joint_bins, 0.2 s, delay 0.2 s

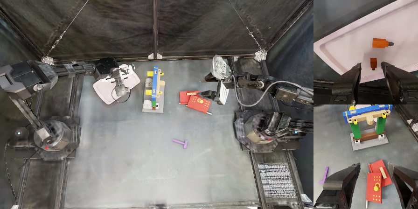R joints -34 -35 52 28 26 -35, 150 -176 201, 24 73 -64, 94 -33 -1, 50. L joints 40 16 21 -162 -49 -79, 301 192 25, 23 6 -97, -27 96 -1, 38. Camera -171 24 869, 35 -2 -94, -4 -100 1

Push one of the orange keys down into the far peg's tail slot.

128 128 128 128 128 128 207 128 128 128 128 128 128 156
